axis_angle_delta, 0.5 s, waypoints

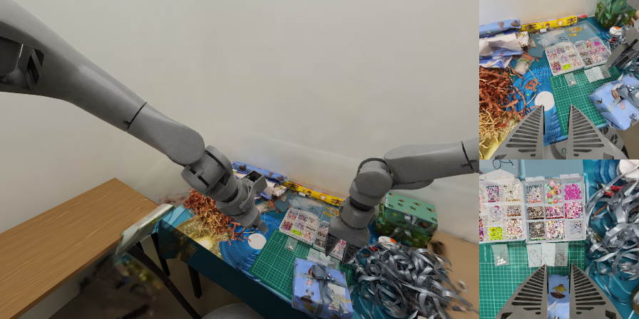R 276 -295 74, 3 1 -100, -55 -84 -2, 41. L 313 -36 175, 33 -37 -87, -74 -67 0, 45. Base. Camera -118 25 675, 86 0 -51, 0 -100 0

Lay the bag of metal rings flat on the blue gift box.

right position: -0.5 -0.2 -1.1; rotation: 0.03 0.31 -0.95 1.2; gripper: 4.1
left position: 0.0 0.0 0.0; rotation: 0.33 0.65 0.68 0.1; gripper: 4.6
base: 0.0 0.0 0.0
